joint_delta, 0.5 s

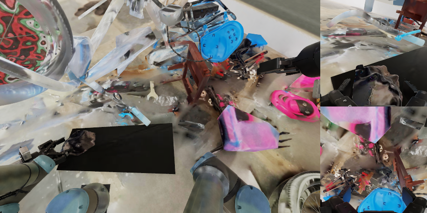R joints 44 -128 110 -96 -70 -40, 373 -368 427, 50 -2 -86, 2 100 -1, 88. L joints 141 -79 153 -156 -153 -94, 252 449 55, 65 -62 -45, -59 -78 22, 88. Camera 80 -11 759, 47 -1 -88, -2 -100 0

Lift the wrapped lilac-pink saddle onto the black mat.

L570327376889602614500
